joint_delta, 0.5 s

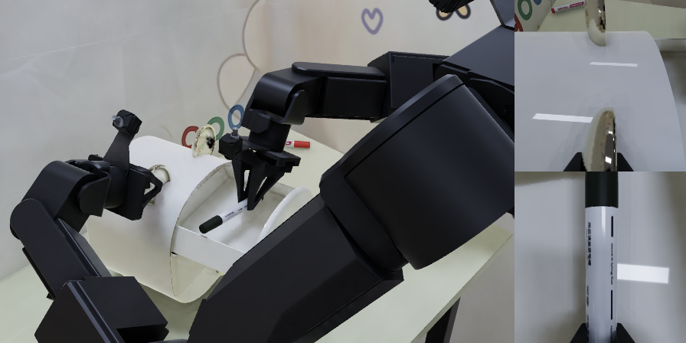R joints -48 20 60 -91 -58 38 75, 380 28 194, -4 48 -88, 100 9 0, 14. L joints 34 -28 -19 75 62 -67 -60, 468 142 241, 17 -85 -50, -98 -20 0, 17. Camera -187 604 814, 56 -59 -57, -73 -69 0

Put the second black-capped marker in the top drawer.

R483509542522507497474511 L500500500500500500500490
